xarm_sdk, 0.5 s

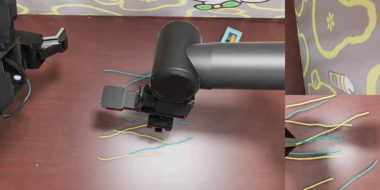R 297 -41 56, 1 1 -100, 99 -14 1, 1. L 462 223 218, 81 -12 -58, -15 -99 0, 107. Camera 135 3 842, 27 0 -96, 2 -100 1
right.set_servo_cartesian([296.6, -41.0, 55.5, 179.6, -0.4, 82.2])
right.set_gripper_position(11)
left.set_servo_cartesian([462.2, 223.2, 218.3, -179.9, -54.6, -8.6])
left.set_gripper_position(850)

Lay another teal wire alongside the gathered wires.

right.set_servo_cartesian([320.4, -45.1, 40.0, 179.6, -0.3, 81.8])
right.set_gripper_position(0)
